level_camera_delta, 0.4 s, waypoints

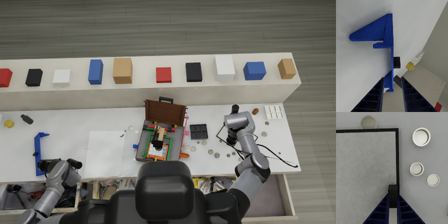R 391 1314 406, 21 97 -16, -61 0 -79, 14. L -667 1258 287, -75 60 28, -66 -72 -21, 29. Camera 1341, 1 91 42, 100 -1 0

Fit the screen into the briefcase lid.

R499474501500499500486 L500500500500500500499
